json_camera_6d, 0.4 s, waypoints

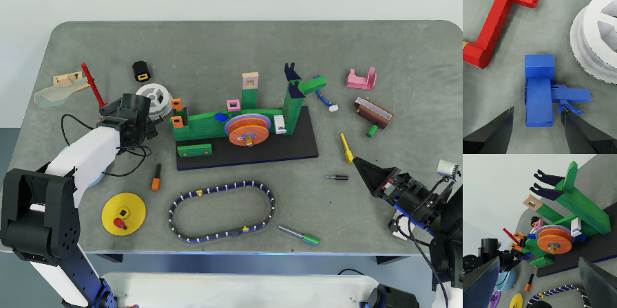R 248 20 634, -60 -59 54, 57 15 80, 69. L -266 -49 920, -25 -3 97, 85 -49 20, 44. Camera 851, -1 -43 -90
{"right": {"position": [0.248, 0.020, 0.634], "rotation": [0.554, -0.794, -0.249, 0.575, 0.149, 0.805], "gripper": 0.069}, "left": {"position": [-0.266, -0.049, 0.920], "rotation": [-0.463, -0.874, -0.150, 0.850, -0.485, 0.203], "gripper": 0.044}}

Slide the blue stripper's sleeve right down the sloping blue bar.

{"right": {"position": [0.249, 0.020, 0.633], "rotation": [0.552, -0.798, -0.244, 0.573, 0.150, 0.806], "gripper": 0.070}, "left": {"position": [-0.266, -0.050, 0.923], "rotation": [-0.463, -0.875, -0.141, 0.853, -0.483, 0.196], "gripper": 0.000}}
